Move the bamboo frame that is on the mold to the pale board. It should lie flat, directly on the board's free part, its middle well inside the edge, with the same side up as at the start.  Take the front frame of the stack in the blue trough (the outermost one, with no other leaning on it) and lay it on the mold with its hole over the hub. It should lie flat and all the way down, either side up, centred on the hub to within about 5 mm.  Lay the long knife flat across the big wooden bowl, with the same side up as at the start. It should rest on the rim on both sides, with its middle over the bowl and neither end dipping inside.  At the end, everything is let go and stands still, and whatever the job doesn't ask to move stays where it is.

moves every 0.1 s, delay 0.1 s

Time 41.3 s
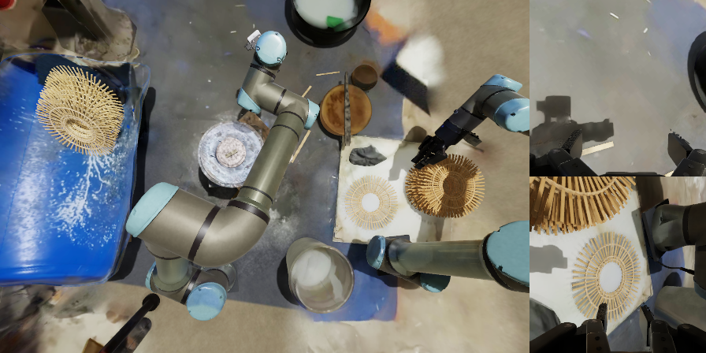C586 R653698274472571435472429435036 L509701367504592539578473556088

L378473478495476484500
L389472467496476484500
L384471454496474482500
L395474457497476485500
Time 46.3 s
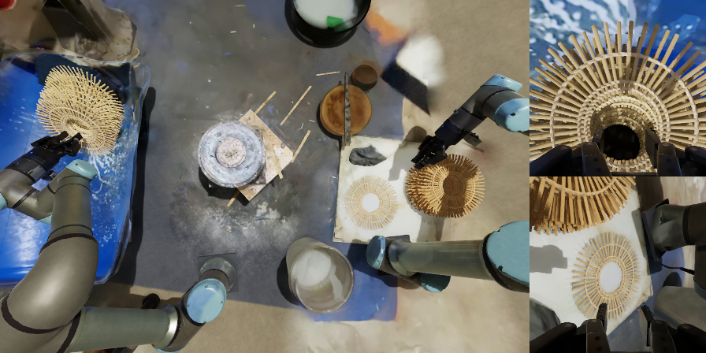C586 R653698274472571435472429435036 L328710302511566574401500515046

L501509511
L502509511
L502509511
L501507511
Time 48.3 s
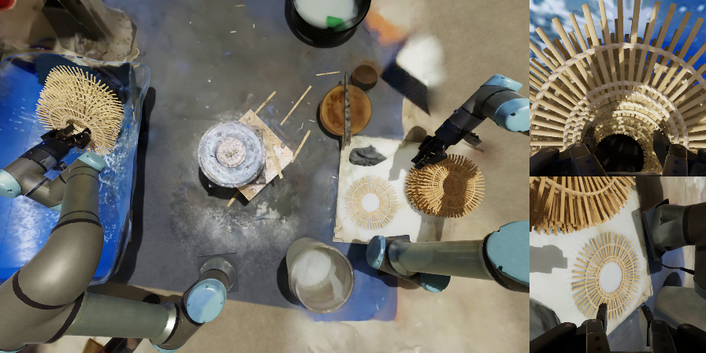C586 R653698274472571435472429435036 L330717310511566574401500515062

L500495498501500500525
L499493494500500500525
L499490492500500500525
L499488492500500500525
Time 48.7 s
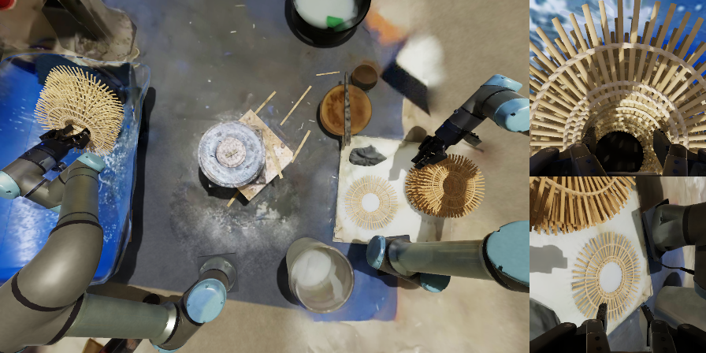C586 R653698274472571435472429435036 L330716310511566575401500515062

L499489492500500500525
L498488492500500500525
L498488493500500500525
L499488493500500500525
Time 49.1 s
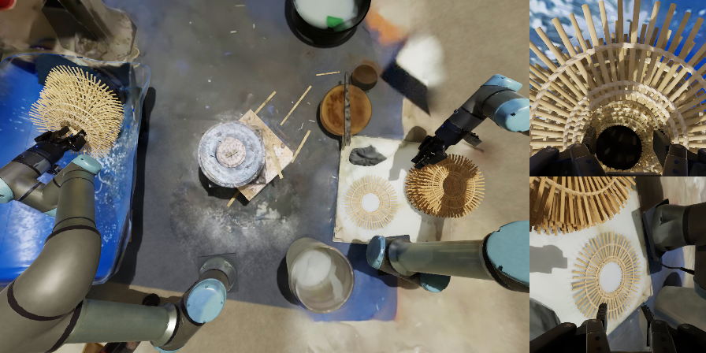C586 R653698274472571435472429435036 L329712307511566575401500515062

L500492495500500500525
L500496497500500500525
L500499499500500500525
L499499499500500500525
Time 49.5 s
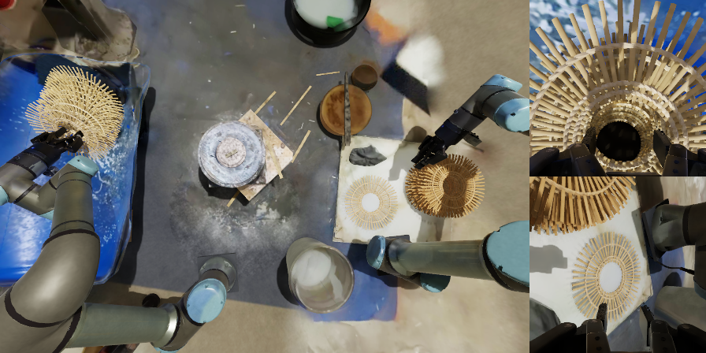C586 R653698274472571435472429435036 L329710306511566574401500515062

L501495499499499498525
L508485499498497493525
L517469498495493487525
L527454496492490480525
L535445491489488475525
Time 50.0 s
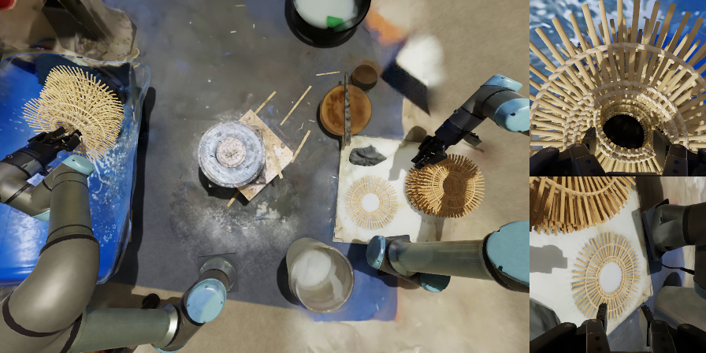C586 R653698274472571435472429435036 L333703305515567572401512509062

L542438486487486472525
L547434482486485472525
L550435477485484473525
L550441475486485475525
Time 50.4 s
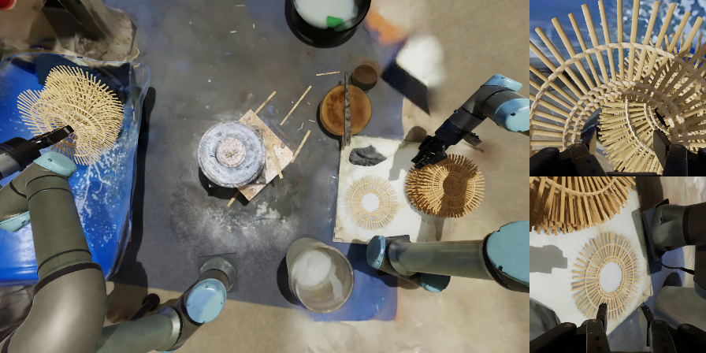C586 R653698274472571435472429435036 L348681299526572565411544488062

L545450475487487478525
L536461479489490483525
L523476486492493489525
L511488495497497496525
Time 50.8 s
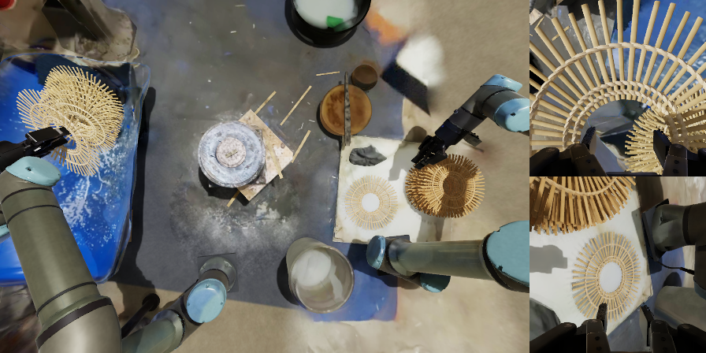C586 R653698274472571435472429435036 L362665291535573558427561468062

L503497500500499499525
L501500501500500500525
L501500500500500500525
L500500500500500500525
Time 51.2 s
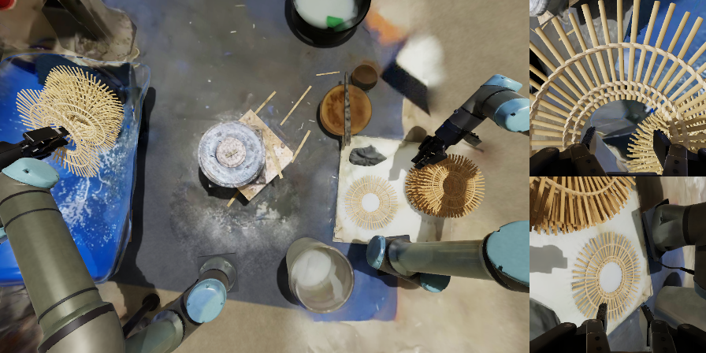C586 R653698274472571435472429435036 L364662290537573558431563464062

L500499500500500500525
L500500500500500500525
L500500500500500500525
L505500503499501501525
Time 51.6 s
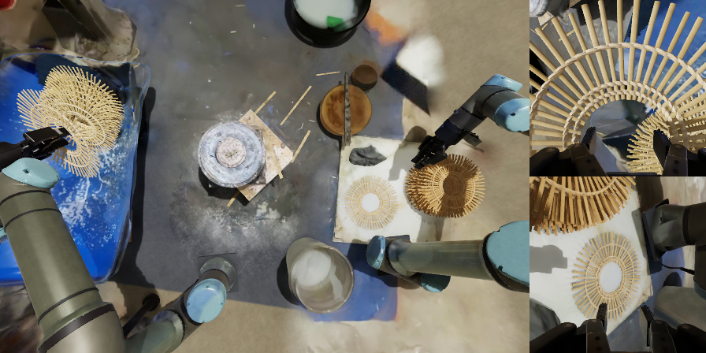C586 R653698274472571435472429435036 L364662290536573558431563464062

L519503508497503501525
L541505516494507502525
L563507521492511504525
L582509522489514506525
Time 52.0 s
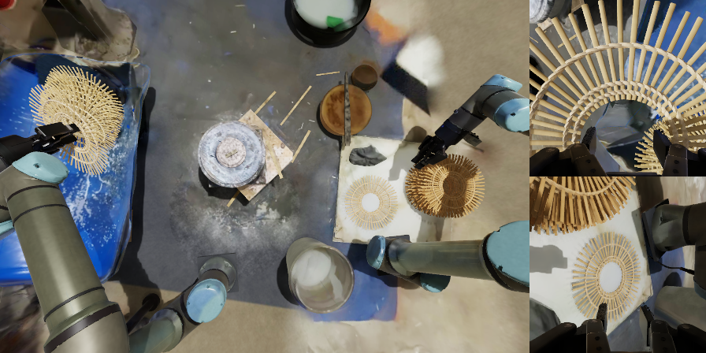C586 R653698274472571435472429435036 L373663294538576552428560465062

L596511520487516508525
L607511514486518510525
L612511506486520512525
L614509496487522514525
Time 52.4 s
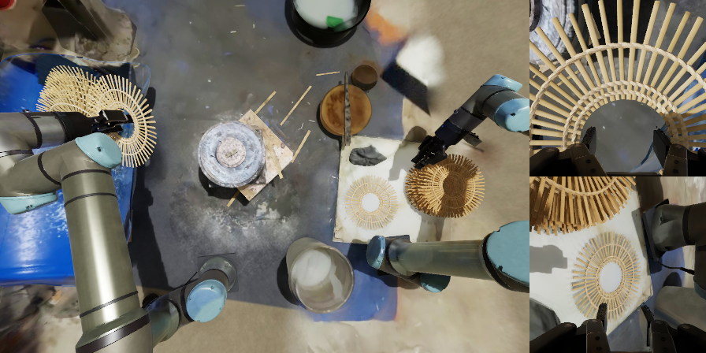C586 R653698274472571435472429435036 L408667300538587531416546473062

L610508487488523516525
L604506479490523517525
L594504474493522518525
L583502470495521517525
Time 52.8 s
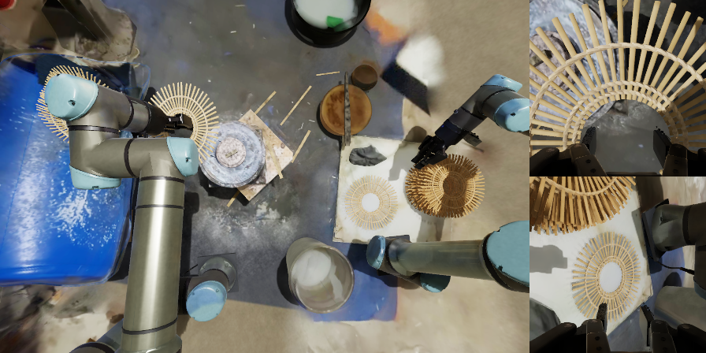C586 R653698274472571435472429435036 L448669296525596508404526494062

L570501469497520516525
L557499471498517514525
L545499475499514512525
L532498481500511509525
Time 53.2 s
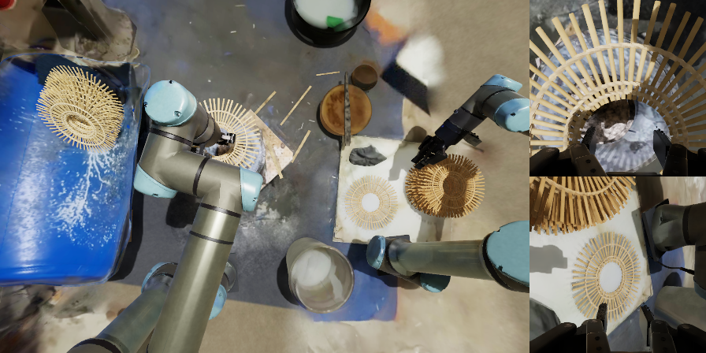C586 R653698274472571435472429435036 L473669286507600501402507517062

L519499487500507506525
L507500494500503503525
L501501498499501501525
L499501500500500500525
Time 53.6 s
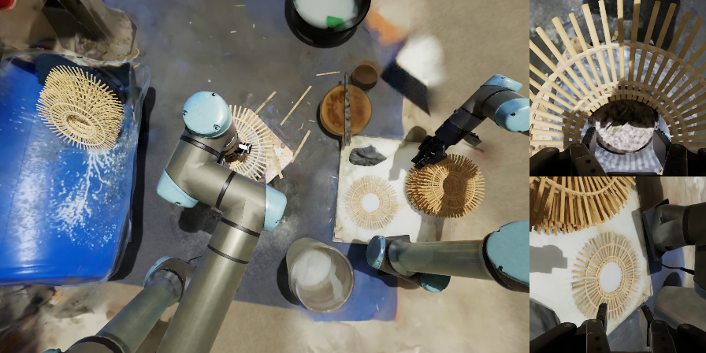C586 R653698274472571435472429435036 L480669282500600500403500525062

L500501500500500500525
L500500500500500500525
L500500499500500500525
L500500500500500500525
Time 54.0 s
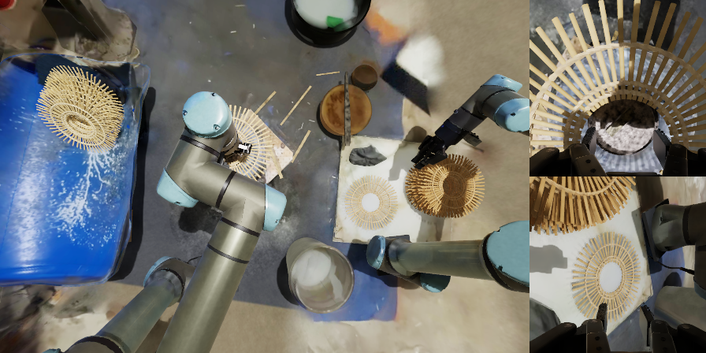C586 R653698274472571435472429435036 L480669282500600500403500525062

L500500501500500500525
L500500500500500500525
L500500500500500500525
L500500500500500500525
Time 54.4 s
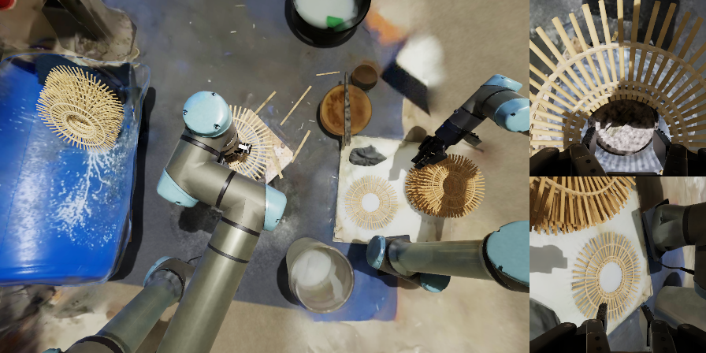C586 R653698274472571435472429435036 L480669282500600500403500525062

L500500500500500500525
L500500500500500500525
L500500500500500500525
L500500500500500500525
L500506499500500500525
L499511498500500500525
L499511498500500500525
L499509498500500500525
L500509499500500500525
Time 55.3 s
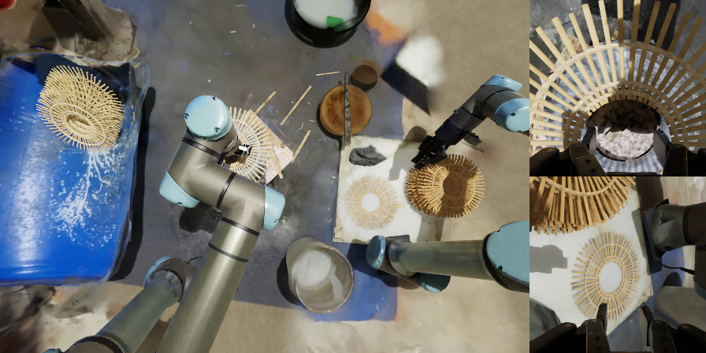C586 R653698274472571435472429435036 L479672281500600500403500525062

L500511498500500500525
L500509499500500500525
L500509499500500500525
L500507500500500500525
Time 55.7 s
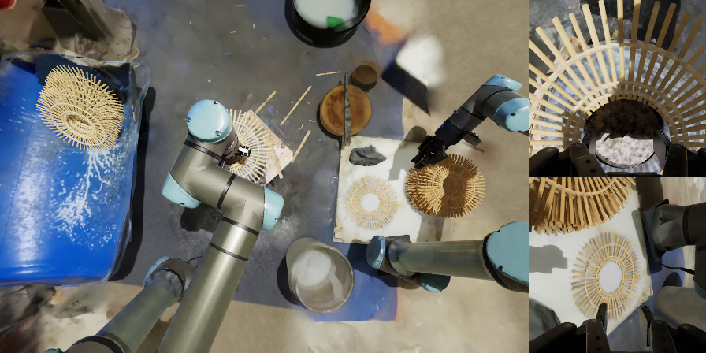C586 R653698274472571435472429435036 L479675281500600500403500525062

L500507500500500500525
L500507500500500500525
L500505500500500500495
L500503500500500500495
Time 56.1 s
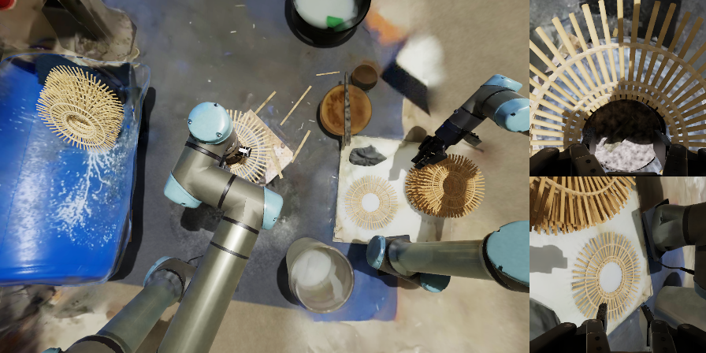C586 R653698274472571435472429435036 L479678281500600500403500525062

L500501500499500500495
hold
hold
hold
